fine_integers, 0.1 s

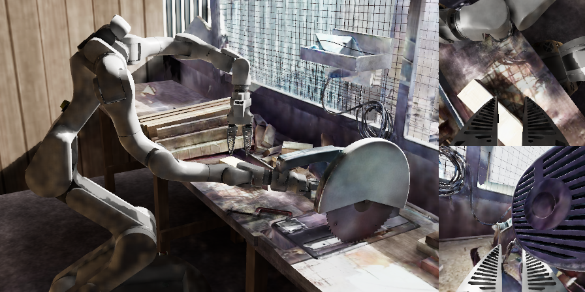R 765 -203 88, 96 -26 -10, -24 -96 17, 40. L 456 67 135, -5 -20 -98, -97 26 0, 52. Camera 116 -1760 842, 13 93 -34, 99 -14 0
76513,-20344,8754,21387,-1032,18831,4035,45631,6738,13528,18096,-23524,1953,5240

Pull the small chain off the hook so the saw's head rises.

76596,-20425,8723,21392,-1007,18826,4052,45616,6758,13431,18097,-23538,1952,5176
